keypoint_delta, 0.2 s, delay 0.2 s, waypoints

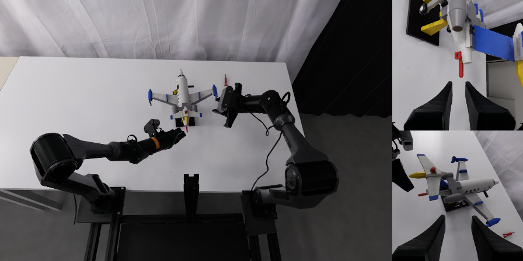R 97 676 492, -66 63 41, 27 -31 91, 38. L -44 785 422, 66 51 56, 57 -82 6, 18. Camera 918, 2 87 49, 100 -2 0

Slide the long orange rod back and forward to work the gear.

R500500500498501496501498504 L501504506504486505501496505
